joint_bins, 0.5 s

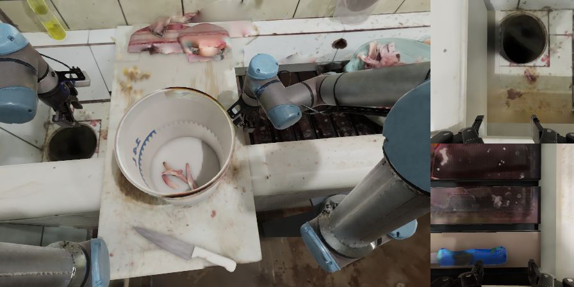R joints 103 -74 129 -144 -90 -71, 400 -210 -11, -1 0 -100, -100 10 1, 59. L joints -85 -96 -121 -53 91 101, 465 350 87, 0 0 -100, 100 -9 0, 61. Camera 30 12 758, 36 -12 -92, -19 -98 5

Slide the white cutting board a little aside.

108 128 130 128 143 100 228 128 128 128 128 128 128 175
